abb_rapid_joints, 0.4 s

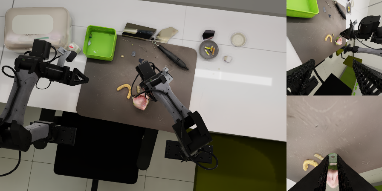R joints 38 101 65 -50 0 77, 248 -109 51, 5 5 -100, -63 -78 -7, 21. L joints -1 81 66 -73 50 7, 234 177 201, 0 -76 -65, -17 -64 75, 93. Camera 49 -103 1337, 13 2 -99, 13 -99 0
T_ROB_R: MoveAbsJ [38.4,100.8,64.6,-49.6,-0.5,77.1], vmax, fine, tool0;
T_ROB_R: g_MoveTo 20.6;
T_ROB_L: MoveAbsJ [-1.3,81.1,65.9,-72.6,49.9,6.9], vmax, fine, tool0;
T_ROB_L: g_MoveTo 93.3;

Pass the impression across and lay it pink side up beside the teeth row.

T_ROB_R: MoveAbsJ [38.5,101.8,62.4,-50.9,0.2,77.7], vmax, fine, tool0;
T_ROB_R: g_MoveTo 0.0;
T_ROB_L: g_MoveTo 93.6;
